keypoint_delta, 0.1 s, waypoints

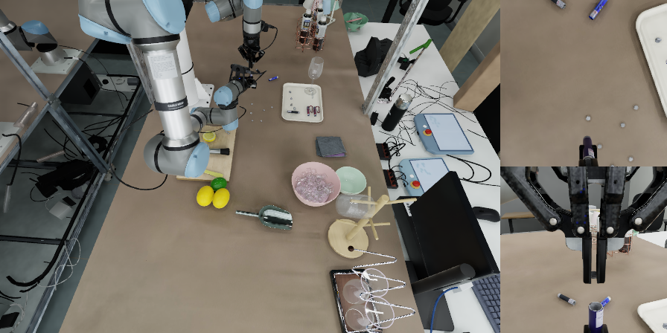R 4 837 1119, 39 34 85, 91 0 -42, 12. L 8 769 1132, 0 100 0, 91 0 -42, 7. Camera 1011, 0 82 57, 100 0 0

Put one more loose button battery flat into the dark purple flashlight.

R500501499510499496489499506 L496489488494500503507500497
